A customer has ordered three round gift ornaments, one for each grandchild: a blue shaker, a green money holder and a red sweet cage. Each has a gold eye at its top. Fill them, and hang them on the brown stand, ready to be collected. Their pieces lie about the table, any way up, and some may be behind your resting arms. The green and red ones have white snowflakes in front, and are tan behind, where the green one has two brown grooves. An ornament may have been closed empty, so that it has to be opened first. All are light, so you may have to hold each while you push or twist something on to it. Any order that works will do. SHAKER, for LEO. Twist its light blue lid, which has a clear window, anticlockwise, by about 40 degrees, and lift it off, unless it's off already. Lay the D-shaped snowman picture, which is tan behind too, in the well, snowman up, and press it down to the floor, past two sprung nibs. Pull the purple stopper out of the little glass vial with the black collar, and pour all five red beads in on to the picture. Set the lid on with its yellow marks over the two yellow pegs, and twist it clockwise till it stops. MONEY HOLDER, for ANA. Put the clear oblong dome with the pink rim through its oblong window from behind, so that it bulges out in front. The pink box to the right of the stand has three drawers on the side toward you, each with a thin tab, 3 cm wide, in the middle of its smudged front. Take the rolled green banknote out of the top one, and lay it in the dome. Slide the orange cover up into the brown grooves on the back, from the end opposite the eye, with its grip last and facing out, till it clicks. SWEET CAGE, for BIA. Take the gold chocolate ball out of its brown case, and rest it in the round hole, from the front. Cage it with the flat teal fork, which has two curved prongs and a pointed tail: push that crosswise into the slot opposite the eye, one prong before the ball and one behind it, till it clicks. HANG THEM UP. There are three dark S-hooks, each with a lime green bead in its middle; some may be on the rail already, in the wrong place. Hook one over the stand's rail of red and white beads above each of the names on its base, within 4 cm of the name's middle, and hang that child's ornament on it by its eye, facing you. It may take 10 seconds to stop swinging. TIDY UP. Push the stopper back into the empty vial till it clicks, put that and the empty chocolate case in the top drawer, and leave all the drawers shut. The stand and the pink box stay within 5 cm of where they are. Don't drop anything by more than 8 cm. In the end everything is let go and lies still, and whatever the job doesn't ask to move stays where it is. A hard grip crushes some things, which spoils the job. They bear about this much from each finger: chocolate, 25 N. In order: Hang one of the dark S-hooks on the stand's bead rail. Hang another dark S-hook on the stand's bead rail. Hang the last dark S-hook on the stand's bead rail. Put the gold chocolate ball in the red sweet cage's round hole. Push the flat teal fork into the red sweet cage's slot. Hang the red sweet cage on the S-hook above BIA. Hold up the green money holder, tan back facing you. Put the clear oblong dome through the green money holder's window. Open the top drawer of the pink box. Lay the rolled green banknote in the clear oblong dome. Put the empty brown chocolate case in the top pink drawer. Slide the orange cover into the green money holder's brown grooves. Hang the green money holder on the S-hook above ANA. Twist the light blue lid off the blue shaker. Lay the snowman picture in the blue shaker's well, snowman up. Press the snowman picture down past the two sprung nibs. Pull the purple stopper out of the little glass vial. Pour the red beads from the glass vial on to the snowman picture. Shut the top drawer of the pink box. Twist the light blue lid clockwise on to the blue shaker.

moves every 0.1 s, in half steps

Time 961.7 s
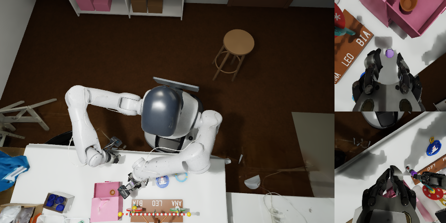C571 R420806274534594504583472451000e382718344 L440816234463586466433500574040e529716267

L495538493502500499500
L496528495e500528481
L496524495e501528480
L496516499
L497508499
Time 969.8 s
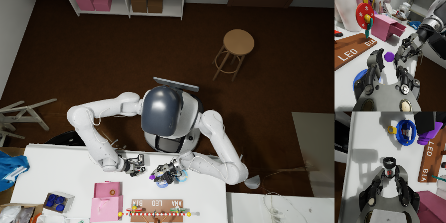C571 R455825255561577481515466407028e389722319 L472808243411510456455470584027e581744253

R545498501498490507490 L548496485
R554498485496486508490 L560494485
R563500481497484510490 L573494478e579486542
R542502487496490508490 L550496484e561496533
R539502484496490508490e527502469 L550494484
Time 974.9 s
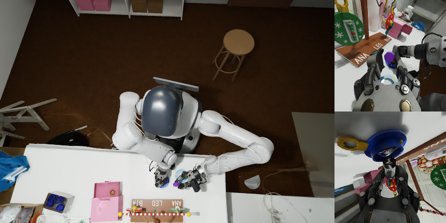C571 R481825233478571433574468441028e448718293 L508804234411510456455470584027e613735279

hold
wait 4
R482484504505504485490
R465468508509510473490
R452456502509516467490
R455456504509514465490e384480533
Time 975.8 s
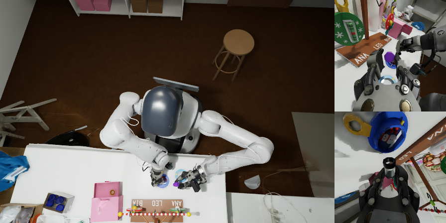C571 R475819235487579440564460434028e433713297 L508804234411510456455470584027e613735279

R453454504509514467490e385486539
R453456506511514466490
R459460504509514471490 L473488508498500505490
R463466503506512476490 L445474513495502510490
R467472503505510479490 L433468520496506512490
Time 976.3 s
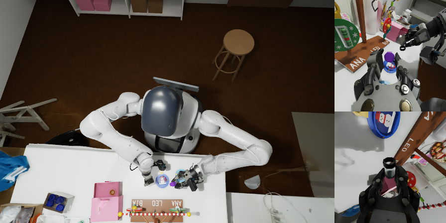C571 R465810237502585448545452425028e410712307 L502801235411506456456471585027e611737275

R477482500503506486490 L459482515498504507490
R479482501503506486490 L457482516496504508490e483516476
R475476502506508481490 L444476516495502508490
R467472503507510478490 L433470520495504510490
R477482500503508486490 L457482517498504507490
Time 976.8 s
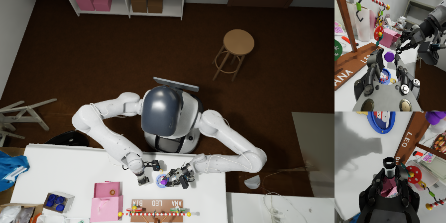C571 R460805238512587451534450420028e399713315 L489795238409497458460471587027e604741267

R478480499503508486490 L457482516496504508490
R476476504506508481490 L443474514495504510490
R468470501505510479490 L433470520493506511490e457524462
R478482499503506486490 L458482513496504506490e478522480
R478482499503506486490 L458482513498504507490
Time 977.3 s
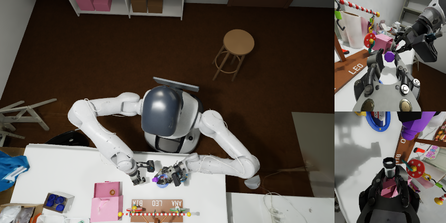C571 R454801239522586455522450416028e391716322 L477789241409489461465472589027e595744260

R475478502507508483490 L447476513497502510490
R472474499506510481490 L443472518495504510490
R478480499503508486490 L457480516496504508490
R481482500502506489490 L464490507
R484484502502504489490 L467498501497500503490e476522487
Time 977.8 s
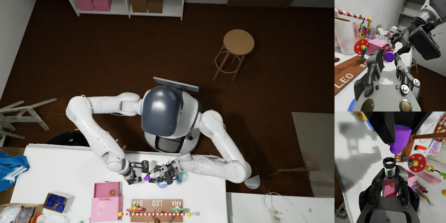C571 R449796240530585457512452413028e385720328 L465784243409483462468473591027e586747254

R483486500502506489490 L471498502e481522490
R487488500503504490490 L477500502
R489490500502504493490 L482498502501502502490
R491492499502504493490 L484500502
R492492501 L485500501
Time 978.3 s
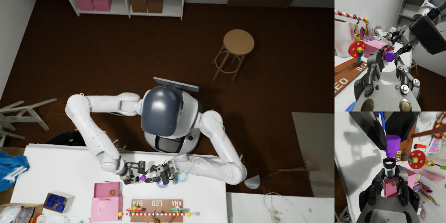C571 R447794241535584458506453412028e383722332 L460784243409481463469473591027e582750252

R494492500501502496490 L488498502498500501490
R494492500502502495490 L488498502
R494494500502502495490 L487500500
R495496498 L492500501
hold
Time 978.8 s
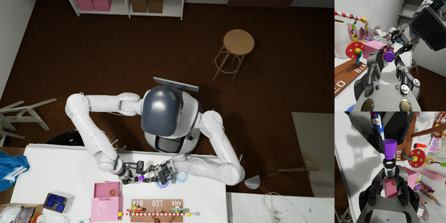C571 R446793241537583459503454411028e382723333 L458784244409481463469473591027e579751251

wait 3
L498498501
L491500499
L487504498
L486506497
L488504496
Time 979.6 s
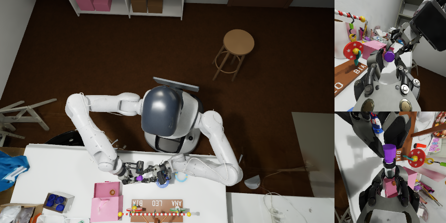C571 R446792241537583459503454411028e382723333 L455785243409481463469474591027e577752250

L490502497
L491504499
L489504498
L489504498
L494502500
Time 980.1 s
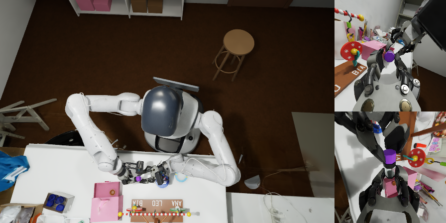C571 R445793240537583459503454411028e382723333 L453785243409481463469474591027e575753249

hold
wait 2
L500500500500500500514
L500500500500500500512
L500500500500500500509
hold
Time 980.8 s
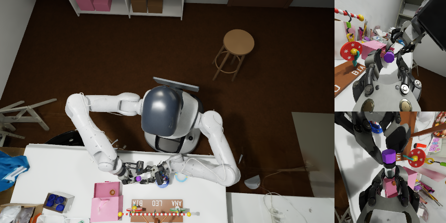C571 R446793241537583459503454411028e382723333 L453785243409480463469474591038e575753250

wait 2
L513504506
L522506509
L524506508
L515502505
L512502504
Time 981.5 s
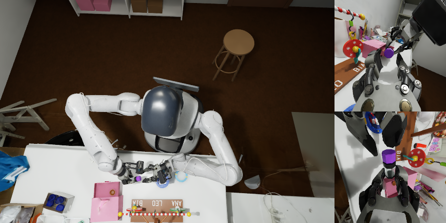C571 R446793241537583459503454411028e382723333 L457786244409481463469473591038e578753250

L514502503
L514502503
L512502504
L513502506
L514502503
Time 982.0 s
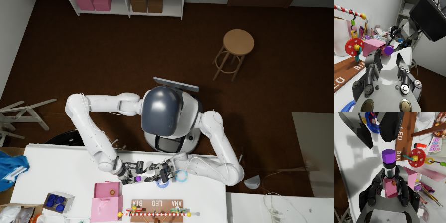C571 R446793241537583459503454411028e382723333 L460787246409481463469473591038e580753251

L511500502
L504500501
hold
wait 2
R470504494506498506490
R442508487512496515490
